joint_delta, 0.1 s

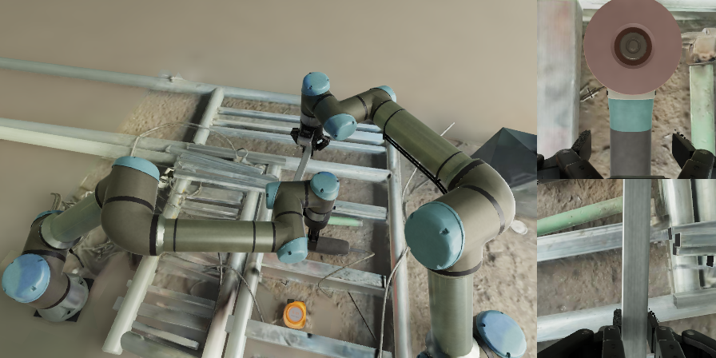R joints 124 -58 64 -100 -94 49, 541 -124 222, 8 -2 -100, 24 97 0, 26. L joints 10 -37 46 -100 -91 14, 274 -161 91, 0 0 -100, 100 -6 0, 81. Camera -221 -70 1110, 57 7 -82, 12 -99 0

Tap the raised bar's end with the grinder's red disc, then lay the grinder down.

R500500500500500500474 L501498500501500501499
